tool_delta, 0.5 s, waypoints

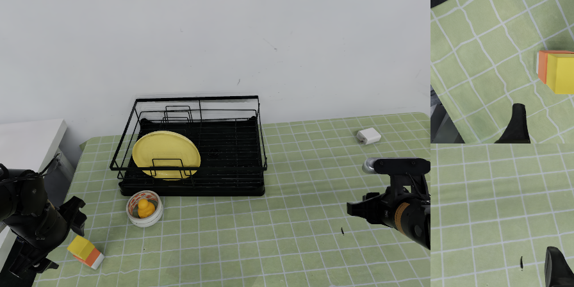R 285 478 275, 7 75 66, 100 -4 -6, 21. L -320 495 205, -14 99 6, 41 0 91, 60. Camera 651, -4 73 68, 100 6 0

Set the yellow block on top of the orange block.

done
